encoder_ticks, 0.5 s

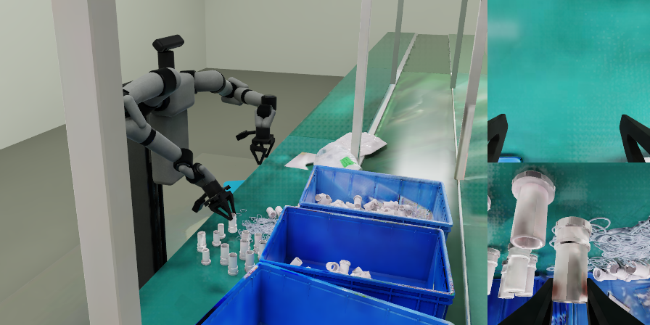R joints -37 88 -83 -133 -102 4 -38, 328 -240 76, 61 -3 -79, 6 100 1, 24. L joints -4 73 -7 -142 -25 -49 -92, 309 176 140, 1 -1 -100, -1 100 -1, 89. Camera 894 -1727 848, -31 89 -34, 94 33 0
1623,3048,1107,537,888,2093,1610,24,2006,2877,1970,433,1767,1486,1004,89

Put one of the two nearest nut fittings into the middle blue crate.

1498,3129,1203,502,1099,2056,1606,13,2006,2877,1970,433,1767,1486,1004,89
